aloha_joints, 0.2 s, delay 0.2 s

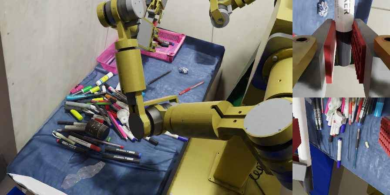R joints -43 104 -101 94 50 -114 -135, 497 -90 260, -1 75 -66, 8 -66 -75, 66. L joints -139 -102 124 -93 -61 101 -73, 427 -14 265, -14 -71 -69, 11 -70 70, 13. Camera 119 747 865, 29 -61 -74, -91 -43 0
[-2.426, -1.775, 2.160, -1.622, -1.064, 1.761, -1.267, 0.15, -0.753, 1.812, -1.758, 1.643, 0.874, -1.990, -2.349, 0.79]

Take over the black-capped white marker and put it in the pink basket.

[-2.427, -1.755, 2.196, -1.614, -1.115, 1.605, -1.232, 0.09, -0.773, 1.787, -1.786, 1.620, 1.010, -1.853, -2.326, 0.78]
